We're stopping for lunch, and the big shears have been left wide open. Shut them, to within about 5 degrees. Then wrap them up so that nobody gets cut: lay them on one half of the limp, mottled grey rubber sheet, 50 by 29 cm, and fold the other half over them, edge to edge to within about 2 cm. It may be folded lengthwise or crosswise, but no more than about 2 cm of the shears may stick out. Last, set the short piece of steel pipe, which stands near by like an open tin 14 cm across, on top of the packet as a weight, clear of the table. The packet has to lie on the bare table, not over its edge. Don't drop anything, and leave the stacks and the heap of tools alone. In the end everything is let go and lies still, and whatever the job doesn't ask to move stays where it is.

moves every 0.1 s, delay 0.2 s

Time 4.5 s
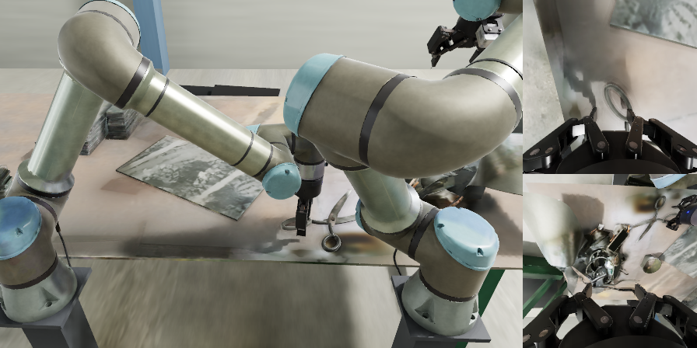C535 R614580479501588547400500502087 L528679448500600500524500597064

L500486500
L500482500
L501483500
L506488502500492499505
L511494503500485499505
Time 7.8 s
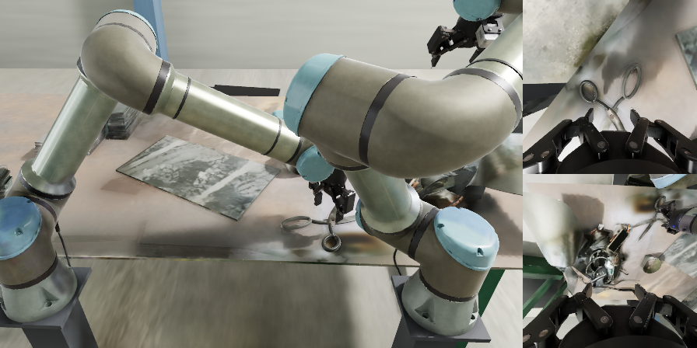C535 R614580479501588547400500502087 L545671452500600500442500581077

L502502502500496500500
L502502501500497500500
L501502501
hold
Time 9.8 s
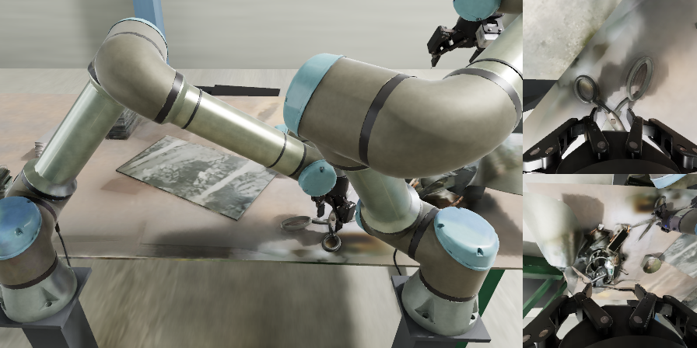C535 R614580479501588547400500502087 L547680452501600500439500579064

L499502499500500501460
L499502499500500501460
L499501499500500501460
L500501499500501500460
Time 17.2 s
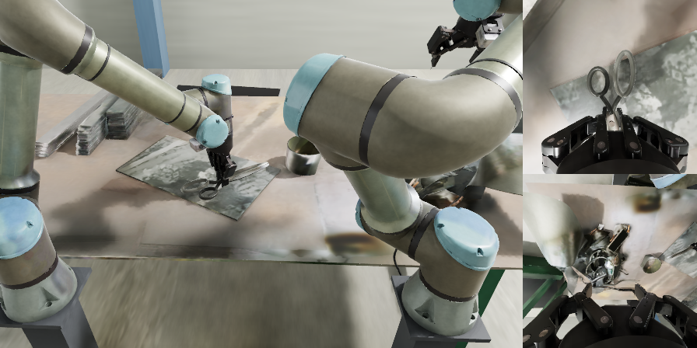C535 R614580479501588547400500502087 L470675494500600500440500580023

L505506508500493500490
L501506503500497500490
L500507500
L499508500
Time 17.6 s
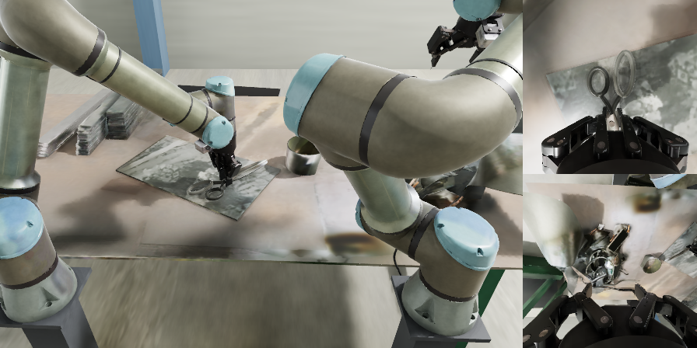C535 R614580479501588547400500502087 L472678498500600500432500573023

L500506500
L500503500500500501525
L500502500500500500525
L499502500500500500525
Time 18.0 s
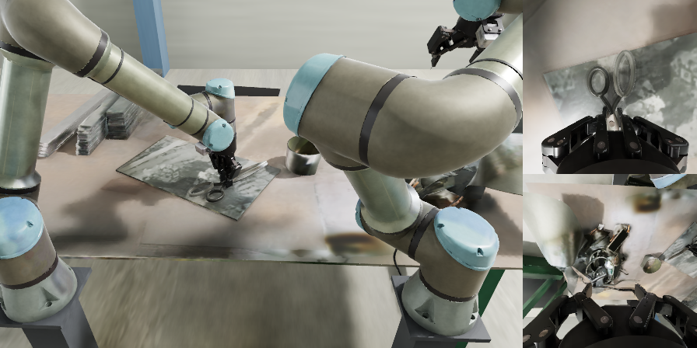C535 R614580479501588547400500502087 L472679498500600500432500573023

L500502499500500500518
L499502499
hold
hold
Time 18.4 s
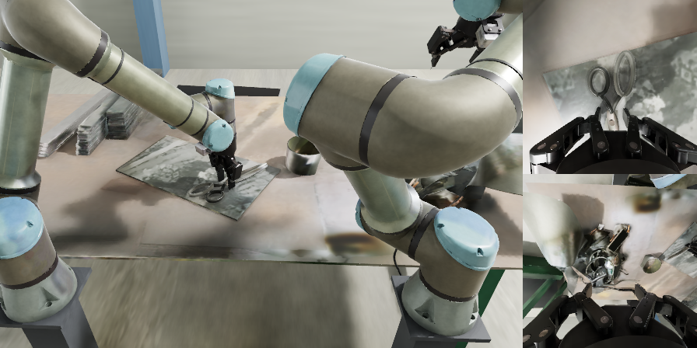C535 R614580479501588547400500502087 L472680498500600500432500573048

hold
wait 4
L500494500500500500518
L500488500500500500518
L500482500500500500517
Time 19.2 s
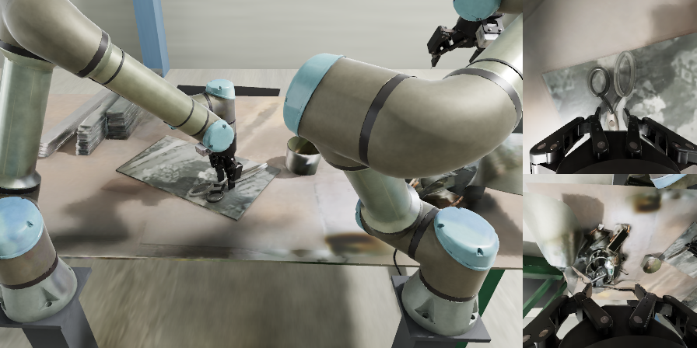C535 R614580479501588547400500502087 L472680498500600500432500573048

L500481501500500500505
L500481501
L500482501
L500488500
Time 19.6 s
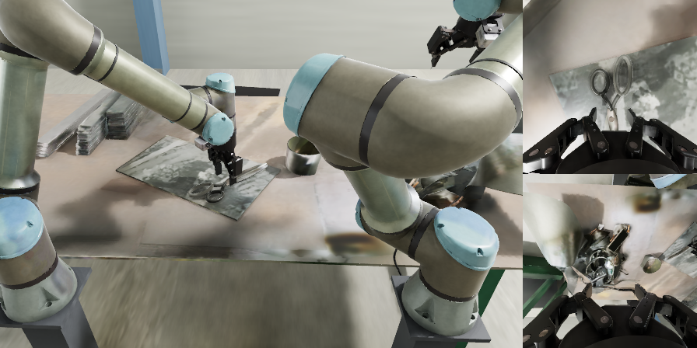C535 R614580479501588547400500502087 L472675498499600500432500573066

L500494500
L500498500
hold
hold
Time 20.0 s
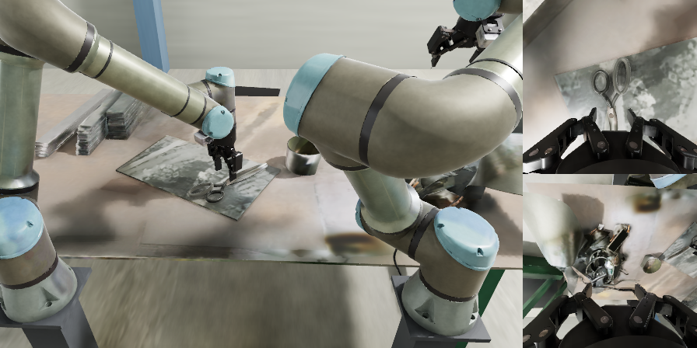C535 R614580479501588547400500502087 L472671498499600500432500573066

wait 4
L494500508500498500500
L477500530500496500500
L450501559500492500500
L421503581500489500500
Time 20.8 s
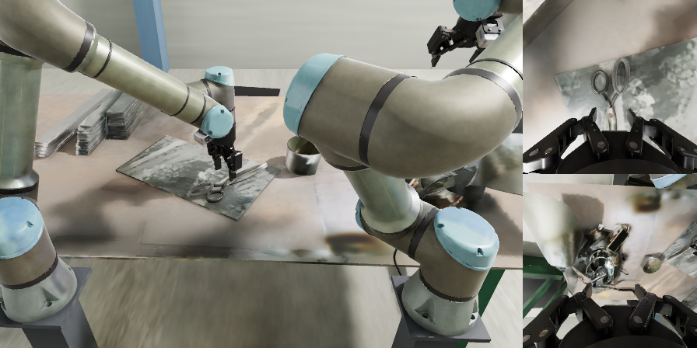C535 R614580479501588547400500502087 L471671500500600500431500572066

L397505590500486500500
L379505589499485500500
L371505579499486500500
L375505562500487500500
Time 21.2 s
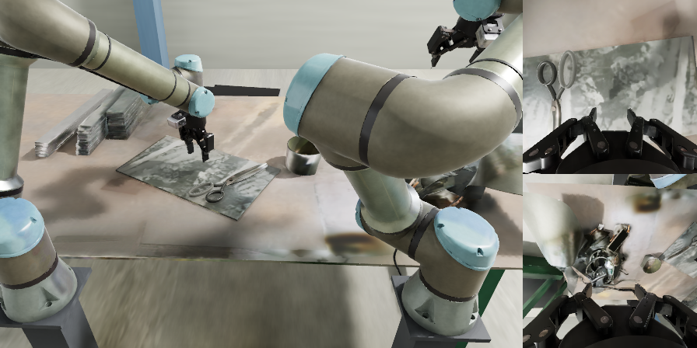C535 R614580479501588547400500502087 L447671524500600501423500564066

L395505543500490500500
L429504525500493500500
L467502511
L492502502
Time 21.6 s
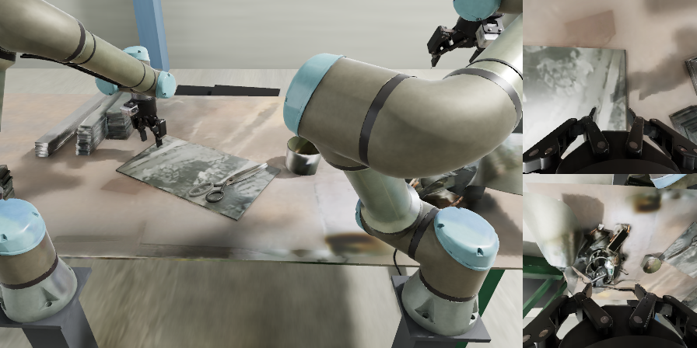C535 R614580479501588547400500502087 L400672549500600500413500549066

hold
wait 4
L500506500500500500492
L500512500500500500492
L500517499500500500492
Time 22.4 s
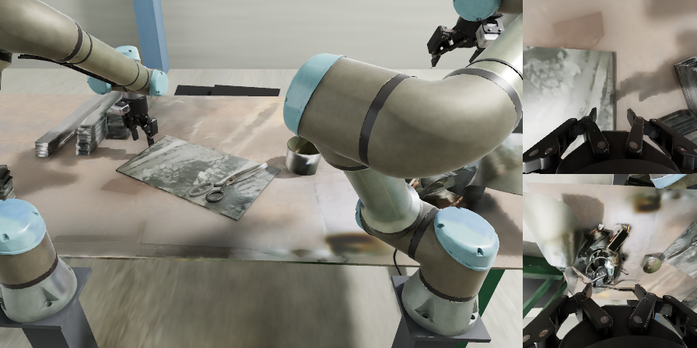C535 R614580479501588547400500502087 L395673551500600500412500547066

L500517499
L500513499
L500510499
L500507499
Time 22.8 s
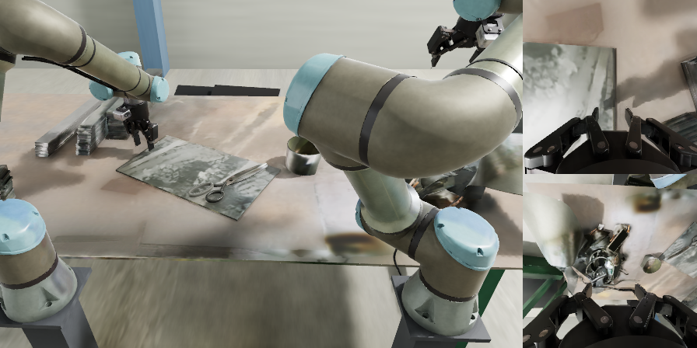C535 R614580479501588547400500502087 L395678551500600500412500547058

L500506499
L500503499500500500460
L500501499500500500460
L500500499499500500460
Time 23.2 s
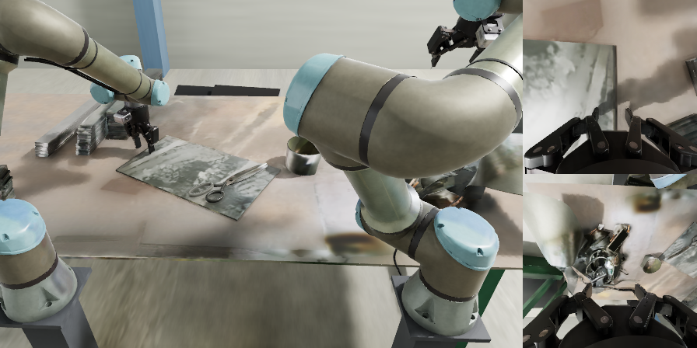C535 R614580479501588547400500502087 L395680551500600500412500547058

L500500499499500500460
L500500499500500500475
L499501499500500500482
L500500499500500500491
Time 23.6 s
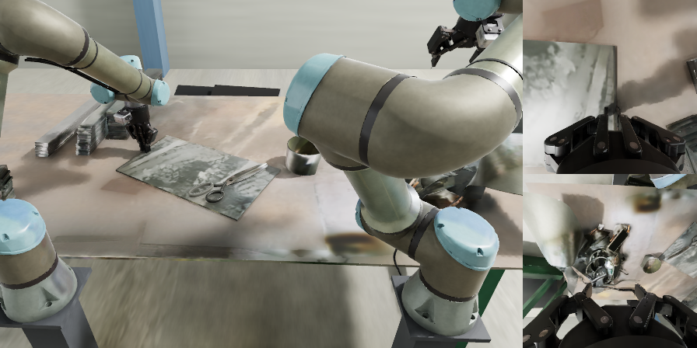C535 R614580479501588547400500502087 L395681551500600500412500547013

L500499499499500500491
L500500499500500500491
hold
hold
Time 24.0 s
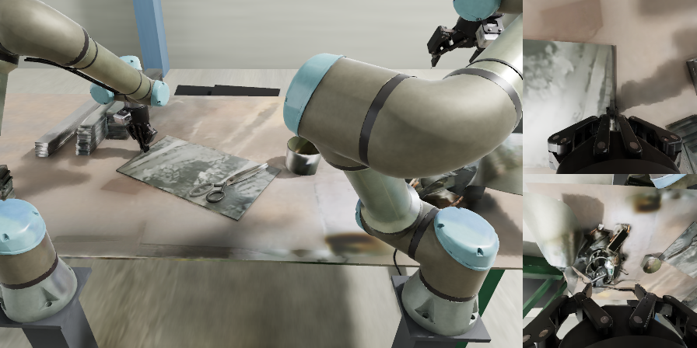C535 R614580479501588547400500502087 L395681551500600500412500547009

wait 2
L501493499
L501487499499501500491
L502482499
L503482499500502500491
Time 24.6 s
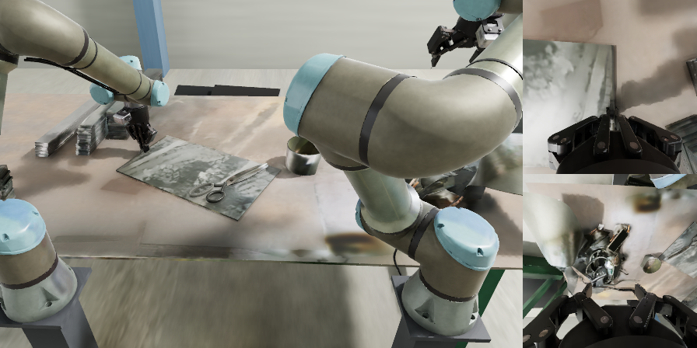C535 R614580479501588547400500502087 L395680551500600500412500547009

L503482499
L503482499500502500491
L503482499
L502483499500502500491
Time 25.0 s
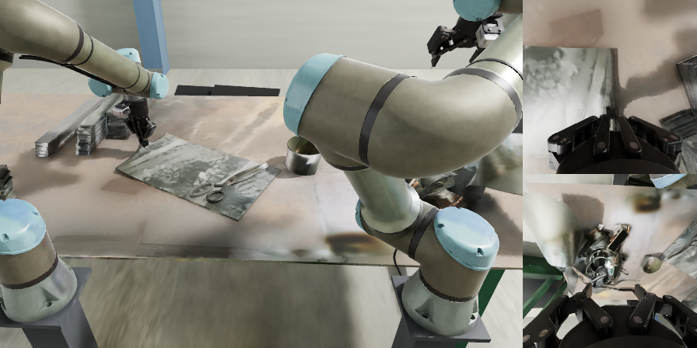C535 R614580479501588547400500502087 L395674551500600500413500549009

L503483498
L503483498
L504481497
L504482497
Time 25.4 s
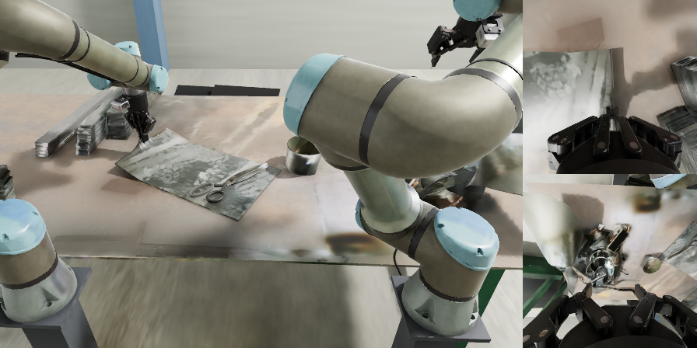C535 R614580479501588547400500502087 L396669550500600500414500550010

L504481497
L504482498
L504482498
L504484498
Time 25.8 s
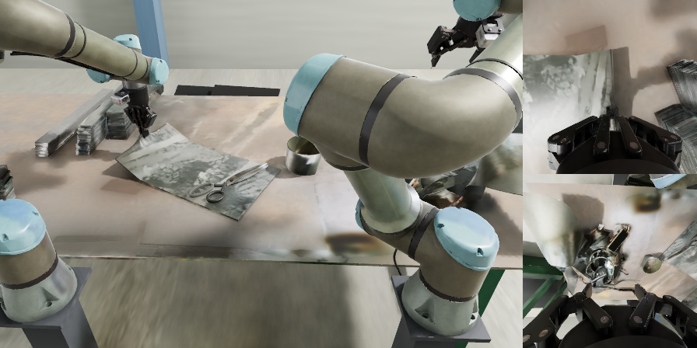C535 R614580479501588547400500502087 L398664549500600500414500550010

L502489499
L500494500
L499497501
L499498501
